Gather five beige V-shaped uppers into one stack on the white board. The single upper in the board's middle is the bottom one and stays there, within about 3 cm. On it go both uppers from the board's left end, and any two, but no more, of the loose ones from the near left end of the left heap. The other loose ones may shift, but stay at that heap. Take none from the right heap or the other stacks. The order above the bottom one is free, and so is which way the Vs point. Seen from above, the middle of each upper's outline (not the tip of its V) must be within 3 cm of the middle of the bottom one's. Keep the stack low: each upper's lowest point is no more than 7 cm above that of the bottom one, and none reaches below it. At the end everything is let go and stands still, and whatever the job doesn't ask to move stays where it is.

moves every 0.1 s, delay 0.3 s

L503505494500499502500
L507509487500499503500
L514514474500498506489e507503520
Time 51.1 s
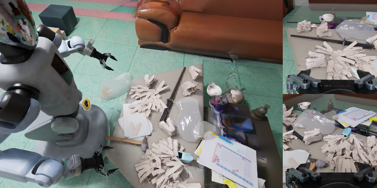C554 R472706299577556530536501407103e324666293 L455703461580558487483502402104e310667438

L518519467500497509489e508484564
L520522456499498511483
L516529455499498514489
L515534453500497517478e589481615
L517536452501496519483e611503590
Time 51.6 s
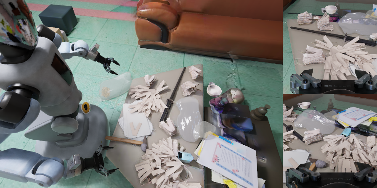C554 R472706299577556530536501407103e324666293 L463709452575566492490500401091e319666456

L517536454502496520489e619522558
L518535457503496520500e616535527
L522529459503496518500e605542499
L526524459501496515500e590544478
L529521460500497512500
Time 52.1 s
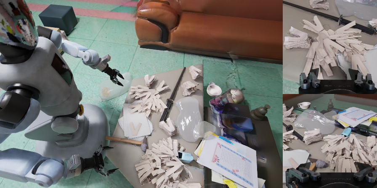C554 R472706299577556530536501407103e324666293 L469725432554584497500496400070e354668487

L526524464500495512500
L524527464500495513500e584492491
L524529467501495513500e589474500
L524528481503497509500
L519529484502497508500
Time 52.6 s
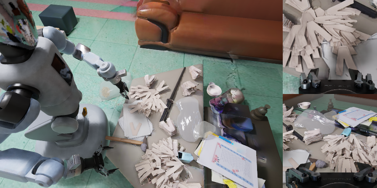C554 R472706299577556530536501407103e324666293 L478737413532595499508496400070e390683478

L509526492500497507500e525495489
L506520499500498504500e520488500
L505509506
L501503502
hold
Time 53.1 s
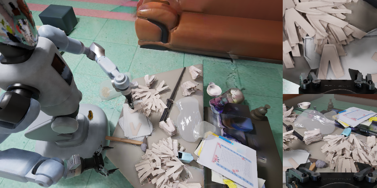C554 R472706299577556530536501407103e324666293 L486751403516599501515498401070e416678473

hold
L503507500500499500500
L506514501500497501500
L506520503500496501500e511493499
L506523503500496501500e513490501
L505518506
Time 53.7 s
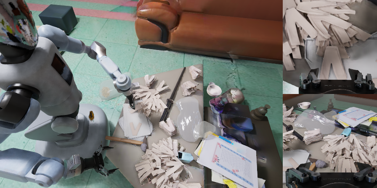C554 R472706299577556530536501407103e324666293 L487754404515599502516499401070e418676473

L503514503
L502509500
L501507500e510491502
L500505500501500500472e511488504
L502501503501500499472
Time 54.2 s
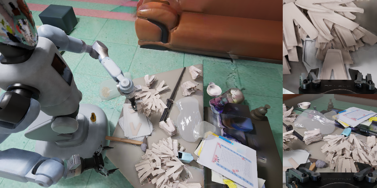C554 R472706299577556530536501407103e324666293 L490763405514599502520499402070e422674473

L501500501500500500480
L500500501500500500484
L500500501500500500484
L500500500501501500484
L500497500
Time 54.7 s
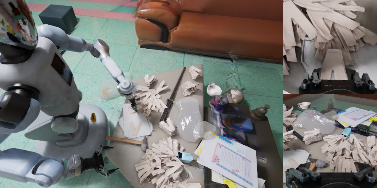C554 R472706299577556530536501407103e324666293 L490764405514599502521499402058e424672474

L500493500
L500485499
L501480499e508486508
L502479499e510483509
L503480501
L501488500
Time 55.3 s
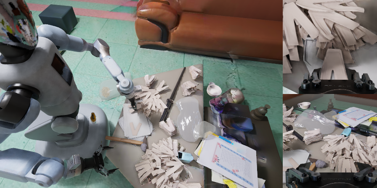C554 R472706299577556530536501407103e324666293 L489761405514599503520500402058e425671474

L501495498
hold
hold
L501500488499499501490
L501500476498499502490
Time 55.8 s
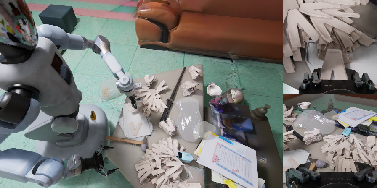C554 R472706299577556530536501407103e324666293 L490755406514599503520500402058e429667474

L503500458497500504490
L504500449497500506490e530500464
L506500441496500507490e534497457
L508501443497500507490
L506506447497500507490
L505510452497500506490
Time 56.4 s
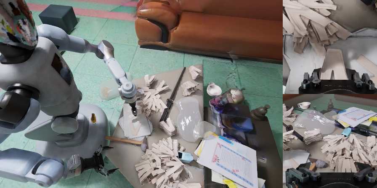C554 R472706299577556530536501407103e324666293 L490755384505600498520497402058e437669461

L504515471499499504490e516492472
L503517485e514489484
L504515501
L501512501
L500507500500500500514
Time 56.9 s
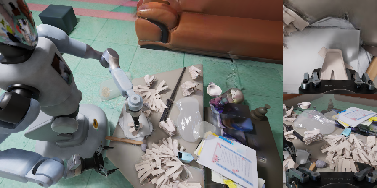C554 R472706299577556530536501407103e324666293 L492760363497600494521494402058e446668444

L499504500500500500512e506491501
L499502500500501500509e506491502
L502500503
hold
hold
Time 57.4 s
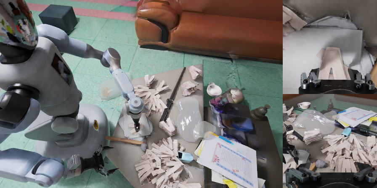C554 R472706299577556530536501407103e324666293 L492763363497600494521495402068e448666443

hold
L500491502499499500500
L501481504
L507471519499493499489
L512467531499488498489
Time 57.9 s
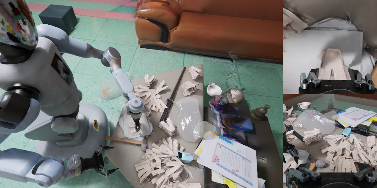C554 R472706299577556530536501407103e324666293 L492763364496600494521495402068e449664445

L516474546498485497477
L516479549497484496483
L515489553498482497475
L514494550498482497483
L513500551498482497489
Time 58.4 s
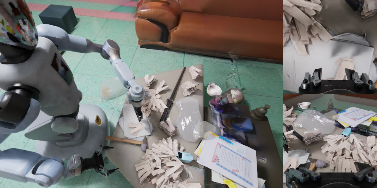C554 R472706299577556530536501407103e324666293 L498750383502600492541492409046e445660460

L513502552497482497500
L514502554497482497500
L515503556498482497500
L512503547499486498500e478505516
L509504538499489499500e482508510
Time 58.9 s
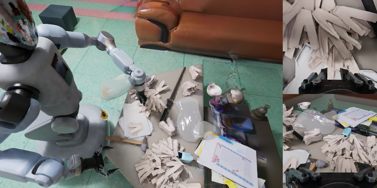C554 R472706299577556530536501407103e324666293 L506750410511599490567485427029e434658477

L506505524499493499500
L505504518499495499500
L503502508
L501501503
hold
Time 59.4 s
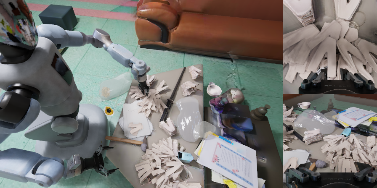C554 R472706299577556530536501407103e324666293 L510751427515598491578483440029e426659484

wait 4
L502509500
L505517502
L503520503
L502519503
L501514501e499511492
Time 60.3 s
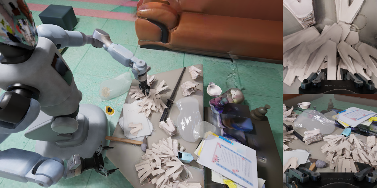C554 R472706299577556530536501407103e324666293 L512753428516598490579481441029e426660484

L501510501e498511493
L500505500
hold
L501500501501499500480
L501500501501500500480
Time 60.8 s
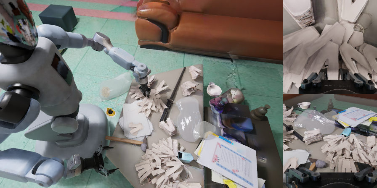C554 R472706299577556530536501407103e324666293 L513760429515598490579482441029e426664480

L501500500500500500486
L501500500500500500487
L501500500500500500487
L500500500500500500487
L498499498
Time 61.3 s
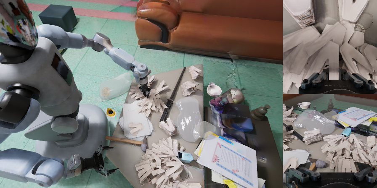C554 R472706299577556530536501407103e324666293 L513761429515598491579482441022e426664480

L496499497500502500490
L492499495500503500490
L489500494500504500490
L488500493500504500490
L489500494500503500490
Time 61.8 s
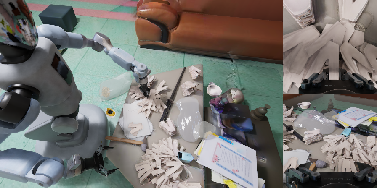C554 R472706299577556530536501407103e324666293 L512760428515598490578482440022e426664480

L490492495
L491484497501502500490
L495474497
L499467497
L501478498
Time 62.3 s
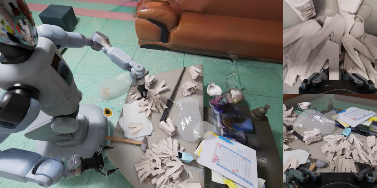C554 R472706299577556530536501407103e324666293 L506757426514599490575483436022e424663483

L501492499
hold
hold
hold
hold
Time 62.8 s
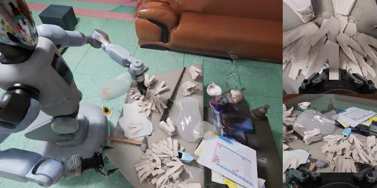C554 R472706299577556530536501407103e324666293 L506749425515598490574482436022e424661484

L497500488
L494500477500502501490
L490499457500506501490
L488498448501507501490
L488497438500509501490
L488498438500509501490
L487501439501509501490
L487503439501509501490
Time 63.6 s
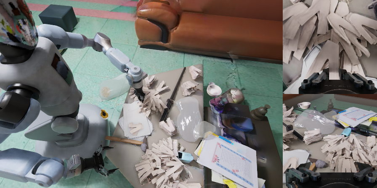C554 R472706299577556530536501407103e324666293 L501749404511599490569485429022e430664475

L488506440501509501490
L488508441501509500490e524500460
L489514447501507500490e522498462
L491517454501506501490
L494520473501504501490
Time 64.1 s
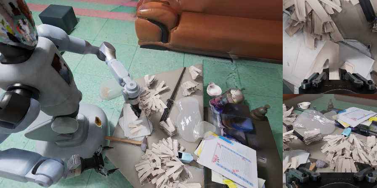C554 R472706299577556530536501407103e324666293 L493751372508599489558487419022e440669458

L498521486
L499519498e504497494
L499513499e506494497
L503505502501501499514
L503501500501500499508
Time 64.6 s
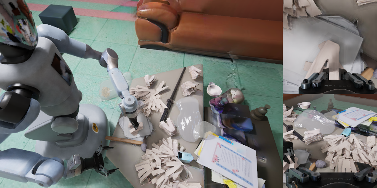C554 R472706299577556530536501407103e324666293 L489760358506599489553487416022e445670446

L502500499500500500505
L502499500
L502499500
L502499500
hold
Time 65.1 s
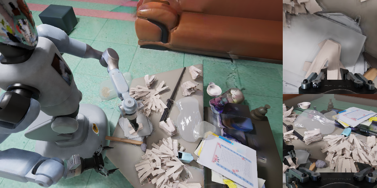C554 R472706299577556530536501407103e324666293 L490762359506599490552488416030e446668446

hold
L501491502
L501482505
L508477520501501500500
L513477534502502500500
L520481547504502499515
L521484550504502500515
L522489552504502500511
